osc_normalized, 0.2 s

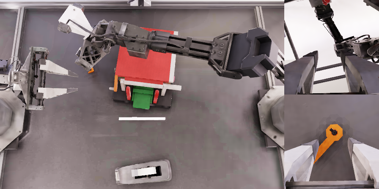R 209 166 73, 20 49 -85, 90 -42 -3, 38. L 57 176 199, 0 -97 -24, 97 -6 25, 28. Camera -161 14 798, 30 -2 -96, -1 -100 1

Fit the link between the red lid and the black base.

[0.005, 0.022, -0.032, -0.005, -0.017, 0.023, -0.27, 0.006, -0.012, 0.000, 0.002, -0.007, -0.010, 0.04]
